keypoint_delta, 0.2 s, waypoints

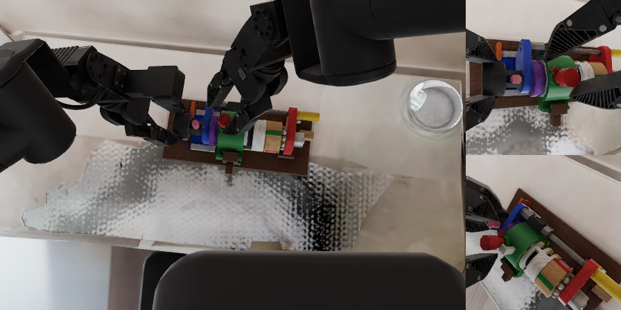R -12 722 213, -35 91 -21, 50 -1 -87, 44. L -99 787 221, 46 88 -6, -13 0 -99, 44. Camera 855, 0 98 21, 100 0 0

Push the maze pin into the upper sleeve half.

R500500499510499484493500517 L500500500506500543494500457
